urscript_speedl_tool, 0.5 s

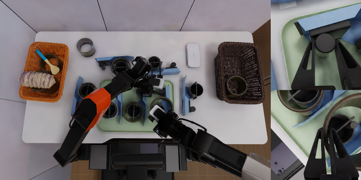R 80 712 31, -43 82 39, 66 -1 75, 6. L 115 795 156, 76 61 -20, -25 0 -97, 26. Camera 847, -1 98 20, 100 1 0

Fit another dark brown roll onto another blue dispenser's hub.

speedl(in_tool([-0.005, -0.013, 0.018, 0.02, 0.01, -0.01]), a=5) # right
rq_move(255) # right
speedl(in_tool([0.000, 0.000, 0.000, 0.00, 0.00, 0.00]), a=5) # left
rq_move(255) # left
